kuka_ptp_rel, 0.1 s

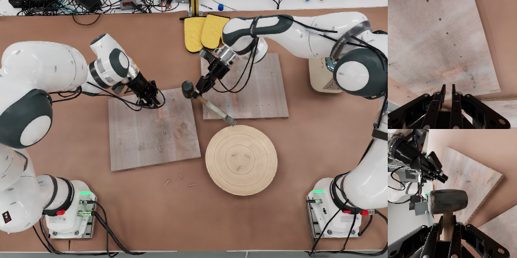R joints 14 42 25 -97 49 117 -41, 398 10 127, -57 65 -51, 38 -34 -86, 25. L joints -65 20 34 -131 -57 128 -57, 384 187 82, -28 -43 -86, 92 -37 -11, 18. Camera -97 -4 1034, 36 3 -93, -1 -100 -3

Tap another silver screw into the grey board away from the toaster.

R: PTP_REL {A1 1.39, A2 1.17, A3 0.39, A4 1.43, A5 0.85, A6 1.84, A7 1.45}
R: GRIP(0.4)
L: PTP_REL {A1 -2.95, A2 -1.86, A3 -0.16, A4 -0.27, A5 7.94, A6 -1.96, A7 -6.96}
L: GRIP(23.8)
